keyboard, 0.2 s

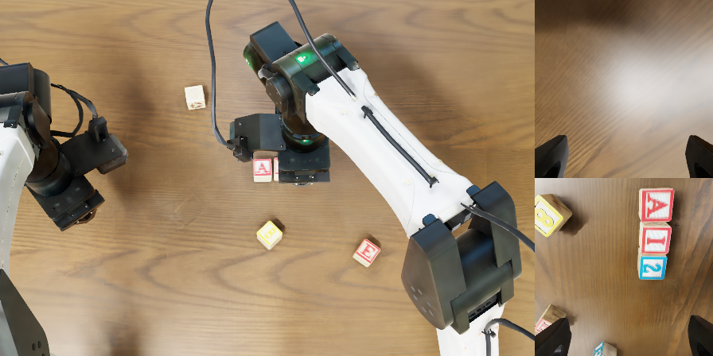R 52 777 306, 1 100 -1, -3 1 100, 69. L -277 791 249, 0 100 -2, 65 -1 -76, 69. Camera 914, 0 94 34, 100 0 0

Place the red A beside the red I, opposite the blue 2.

esc
